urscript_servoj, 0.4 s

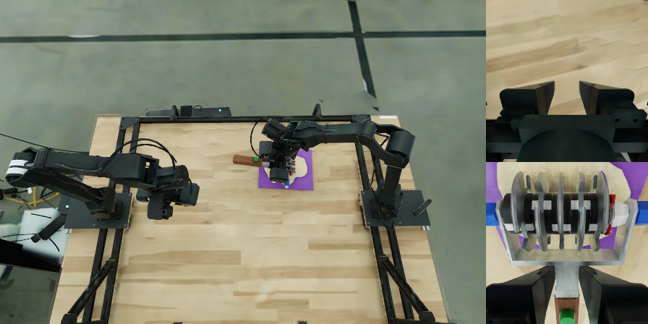R joints -26 108 68 -32 -7 -23, 166 -91 55, 3 34 -94, -100 6 -1, 24. L joints -3 71 55 -59 0 99, 2 208 151, 0 -26 -97, -16 -95 26, 33. Camera -291 4 1042, 43 1 -91, -1 -100 -1
servoj([-0.4619, 1.8802, 1.1903, -0.5548, -0.1274, -0.3950]) # right
rq_move(178) # right
servoj([-0.0460, 1.2349, 0.9582, -1.0244, -0.0078, 1.7304]) # left
rq_move(150) # left

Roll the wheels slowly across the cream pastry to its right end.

servoj([-0.4912, 1.8138, 1.0983, -0.5494, -0.1349, -0.4212]) # right
rq_move(255) # right
